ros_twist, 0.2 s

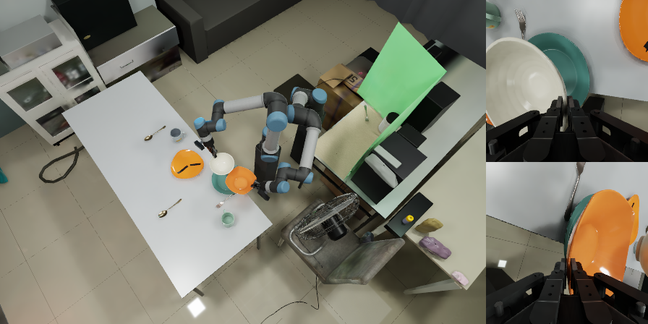R -207 585 124, 65 27 -71, 66 27 70, 5. L 115 663 207, -41 0 -91, 91 -1 -41, 6. Camera -797 1162 2086, 35 -29 -89, -64 -77 -1

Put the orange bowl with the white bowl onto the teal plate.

right_twist: {linear: {x: 0.222, y: 0.117, z: -0.034}, angular: {x: -0.01, y: -0.01, z: -0.31}}
right_gripper: {position: 0.000}
left_twist: {linear: {x: 0.000, y: 0.000, z: 0.000}, angular: {x: 0.00, y: 0.00, z: 0.00}}
left_gripper: {position: 0.000}
